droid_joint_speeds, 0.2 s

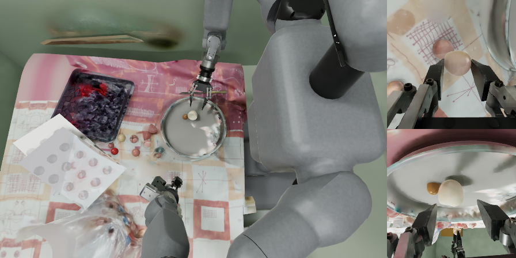R joints -155 -25 44 103 -146 -32 -10, 240 -204 57, 26 73 -64, -96 25 -10, 56. L joints -46 -62 133 -105 -122 9 7, 333 144 82, -6 -37 -93, -55 -76 34, 34. Camera 261 208 1064, 0 -29 -96, -100 1 0

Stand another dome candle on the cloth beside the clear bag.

[-0.06, 0.07, 0.14, -0.03, -0.04, 0.02, 0.12, 0.35, 0.00, 0.08, 0.10, -0.23, 0.19, -0.23, -0.65, 1.00]
